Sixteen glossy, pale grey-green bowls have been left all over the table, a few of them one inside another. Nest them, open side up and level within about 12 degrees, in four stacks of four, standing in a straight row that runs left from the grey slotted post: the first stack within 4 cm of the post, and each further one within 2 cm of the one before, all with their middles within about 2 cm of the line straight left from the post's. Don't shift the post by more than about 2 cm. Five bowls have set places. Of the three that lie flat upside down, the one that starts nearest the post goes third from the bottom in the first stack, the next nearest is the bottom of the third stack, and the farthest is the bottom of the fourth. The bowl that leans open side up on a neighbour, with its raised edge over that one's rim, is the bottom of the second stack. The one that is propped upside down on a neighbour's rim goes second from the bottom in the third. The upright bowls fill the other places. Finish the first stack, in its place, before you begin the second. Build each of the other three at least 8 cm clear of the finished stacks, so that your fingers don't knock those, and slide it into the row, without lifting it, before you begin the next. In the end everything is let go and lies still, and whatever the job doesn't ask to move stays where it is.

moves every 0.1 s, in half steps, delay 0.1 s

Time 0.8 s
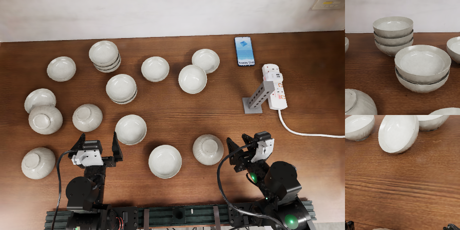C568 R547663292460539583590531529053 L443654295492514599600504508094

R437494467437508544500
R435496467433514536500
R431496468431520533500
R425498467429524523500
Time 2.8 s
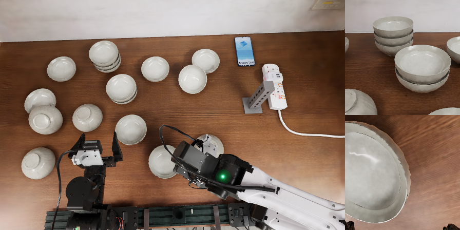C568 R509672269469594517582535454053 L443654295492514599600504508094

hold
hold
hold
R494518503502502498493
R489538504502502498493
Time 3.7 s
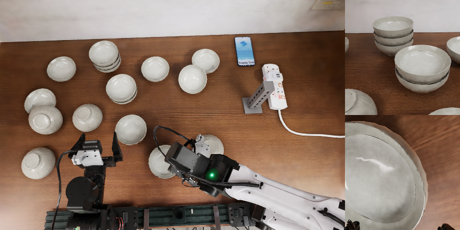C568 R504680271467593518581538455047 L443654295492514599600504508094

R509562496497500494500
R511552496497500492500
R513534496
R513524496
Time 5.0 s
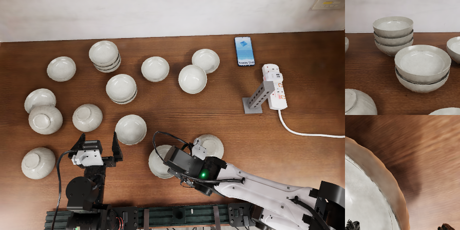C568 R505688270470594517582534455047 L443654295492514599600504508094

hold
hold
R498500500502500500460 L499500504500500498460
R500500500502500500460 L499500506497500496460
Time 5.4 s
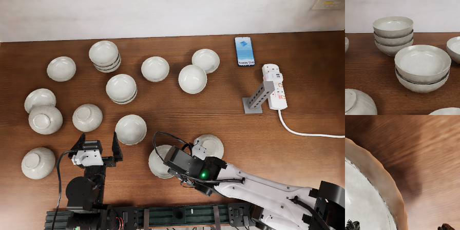C568 R504688270470594517582535455023 L443655295492514599600504508074

R500500502500500500477 L497502517494498489479
R502500502500502500491 L495498527491496481500
R502492502500502500491 L492498544486494470500
R502482502500502502491 L488486557485490460500
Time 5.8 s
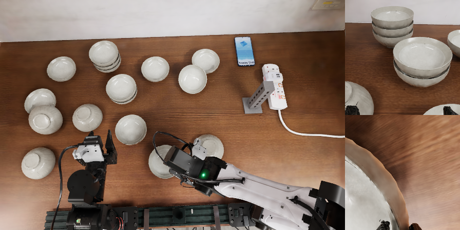C568 R504688271470594517582535455010 L442659299491523597600498510053

R512456512501508504491 L487472574483486450500
R520430523501516506491 L485468586481482442500
R534400553504528511491 L483466599482474436500
R533378579510540521491 L481464607482468432500
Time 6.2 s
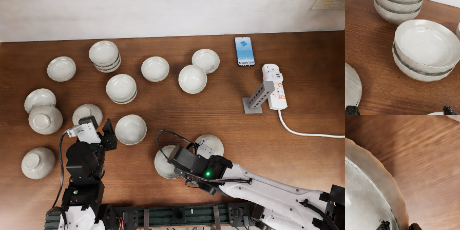C568 R512684272476596516581529449010 L440661310491543590595476521053

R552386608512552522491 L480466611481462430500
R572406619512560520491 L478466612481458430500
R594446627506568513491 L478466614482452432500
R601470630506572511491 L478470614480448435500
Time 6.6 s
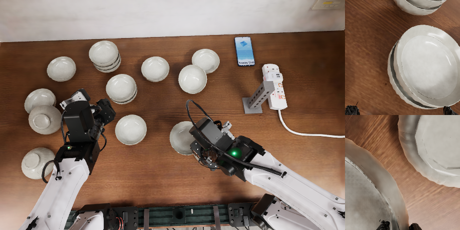C568 R525673290477593528558536427010 L438662327491565576576455547053

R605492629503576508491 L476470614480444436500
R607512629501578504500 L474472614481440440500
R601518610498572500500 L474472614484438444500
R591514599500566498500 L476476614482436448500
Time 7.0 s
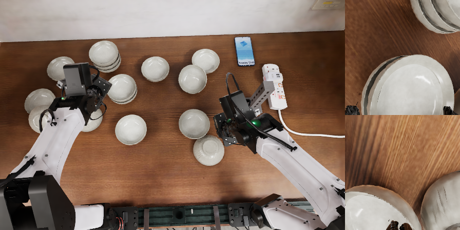C568 R544677309491594533523534409000 L435663343493581559544450575053

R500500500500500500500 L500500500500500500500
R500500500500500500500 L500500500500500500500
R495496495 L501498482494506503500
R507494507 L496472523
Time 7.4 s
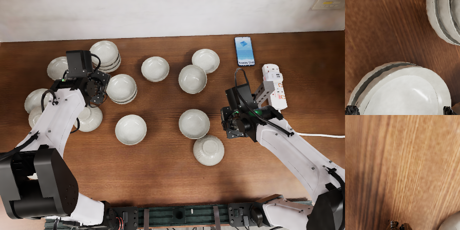C568 R547679312495594533517533407000 L435666344494586551535454581053

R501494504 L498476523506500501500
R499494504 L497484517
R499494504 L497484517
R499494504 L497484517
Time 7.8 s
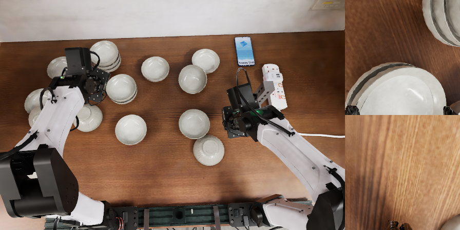C568 R547679312495594533517533407000 L435665345494585552535453581053

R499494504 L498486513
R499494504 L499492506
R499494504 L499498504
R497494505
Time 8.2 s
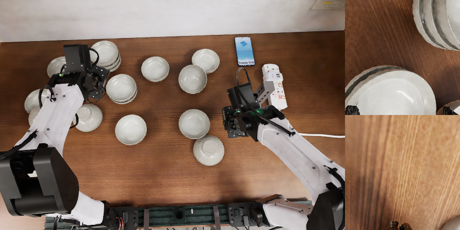C568 R548679312495594533516533407000 L435663347494584554535451580053

R496496503
R496498501
R498498500
hold
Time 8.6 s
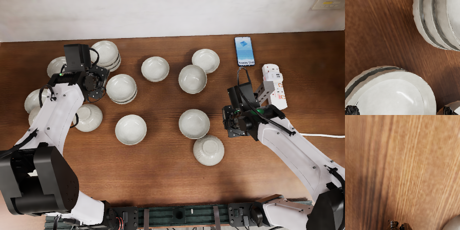C568 R547679312495594533516533407000 L435663347494584554535452580053

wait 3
R498498500500496500540
R498498500498492498540
R494496501495478497534
R490496502495464495513
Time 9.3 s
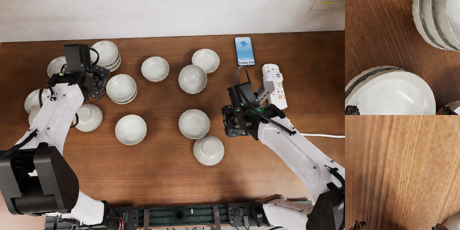C568 R547678312494595531518532407046 L435663347494584554535452580053

R484494503493446495506
R480492502493432493500
R476488504493420495500
R474488503495412497500
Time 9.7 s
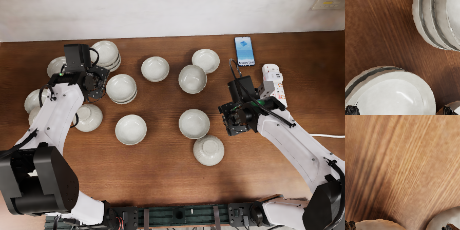C568 R545676312489597524544526414052 L435663347494584554535452580053

R474488505496408501500
R472488503499406504500
R470488503501406508500
R470486501504406509500
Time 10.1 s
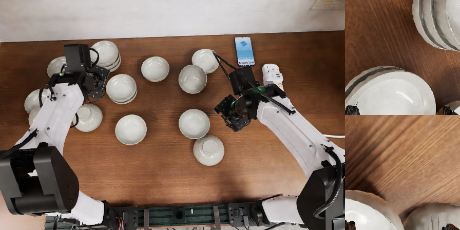C568 R543674313481597513575523439052 L435663347494584554535452580053

R470486501504406513500
R468486502507406515500
R470488503509416517500
R472490503509424519500
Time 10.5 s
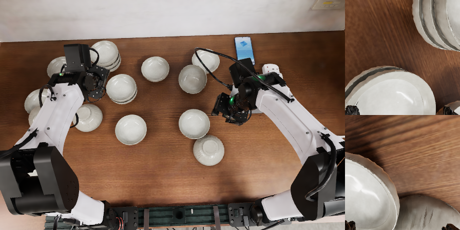C568 R540672314472596503593528476052 L435663347494584554535452580053

R478492502509440517500
R482494501509452515500
R486496499506468511500
R489498498503480508500
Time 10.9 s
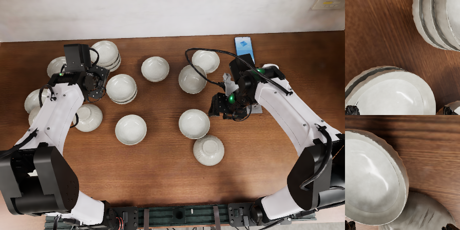C568 R538671315466594499594534500052 L435663347494584554535452580053

R493500497501488506500
R495502497501492504500
R496502499501494504500
R496502499
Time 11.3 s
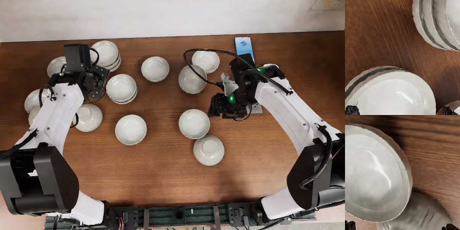C568 R537671315465594498594535504052 L435663347494584554535452580053

R496502499
hold
hold
hold
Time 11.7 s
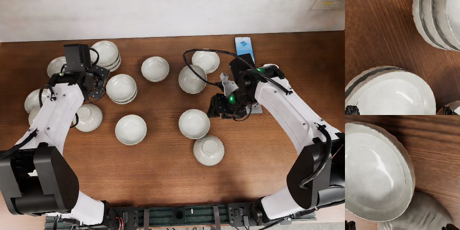C568 R537671315464593497593536505052 L435663347494584554535452580053

hold
R496520499498500500494
R491540497498500500494
R486560492
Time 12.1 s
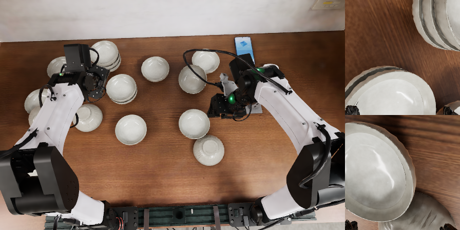C568 R536672316463593499593537506046 L435663347494584554535452580053

R485572482
R484572480493502497500
R480568481493502497500
R484554480493502497500
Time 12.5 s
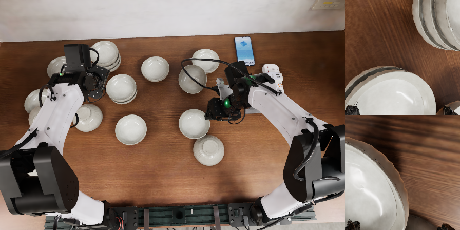C568 R535683316463593499593537506046 L435663347494584554535452580053

R491542481493504497500
R495526485495504497500
R496518487
R496514487
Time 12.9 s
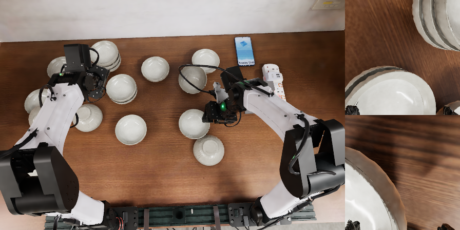C568 R534686316463593498593537505046 L435663347494584554535452580053

R498514486
R498514486
R498514486
R498510490
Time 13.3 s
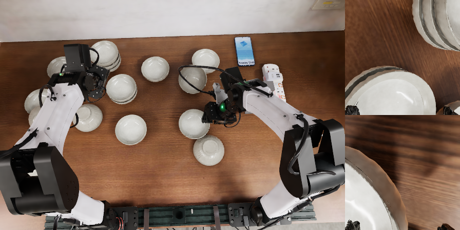C568 R533687314463593497593537504046 L435663347494584554535452580053

R501506496
R502504498
hold
hold
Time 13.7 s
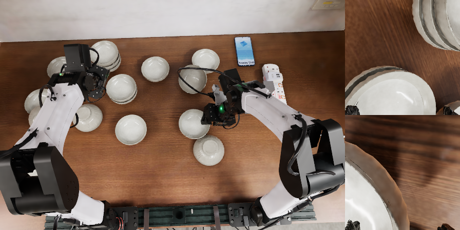C568 R533688313463593496593537503046 L435663347494584554535452580053

hold
hold
R500498502500498500460 L499500504499496496500
R500498502500498500460 L498498513499492494500
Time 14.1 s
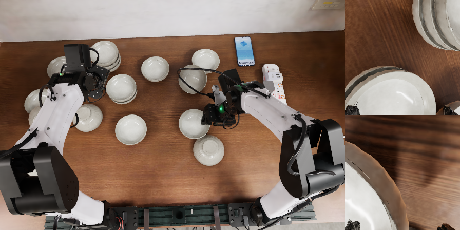C568 R533688313464593497593536503023 L435663347494584553535452580053

R500498502500498500477 L493496530496482487500
R500498502500498500492 L491500542490472479500
R500492502500500500492 L487500561489460472500
R500488502500502500492 L485498572488450468500
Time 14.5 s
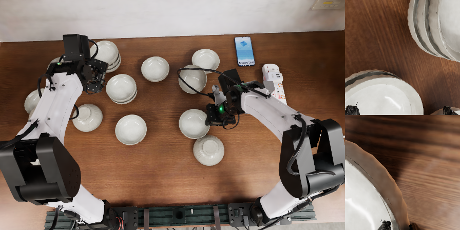C568 R533688313464593497593536503009 L434661353494588548524455586053

R503476504500512498492 L485496572490450469500
R507464503499522496492 L487498565493452471500
R510448500499542494492 L491500548496460476500
R513434502503556491492 L494502534496468480500
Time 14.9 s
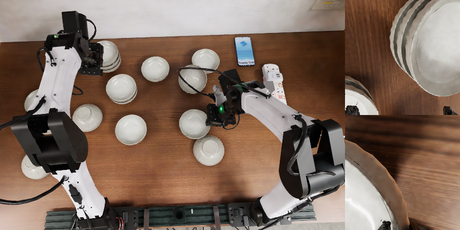C568 R534687312466594496594533495009 L431660364495591541499459591053

R513432506504572491492 L497506517498478486500
R514440501503582491492 L497508509499486492500
R522462500499590492492 L498510502497492494500
R529474503499596494492 L500514500497494494500
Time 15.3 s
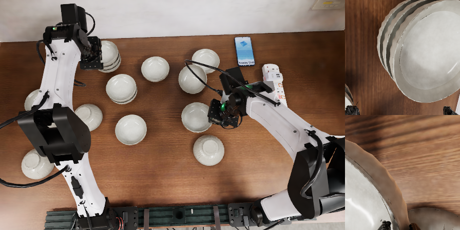C568 R535679312472596507589528464009 L431659366495591540491459591053

R537484516501598496492 L500514500497494496500
R541486525506598497492 L500516500497496496500
R548486530508598499492 L500514500
R556484530510598500492 L498512500
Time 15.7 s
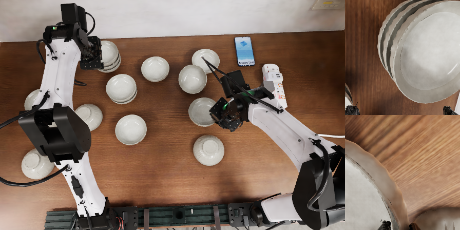C568 R539680314482597517565524428009 L431660366496592540489460591053

R563478531514598501492 L500506500
R569476532517598503492
R566474529517590503492
R562472525517580505492
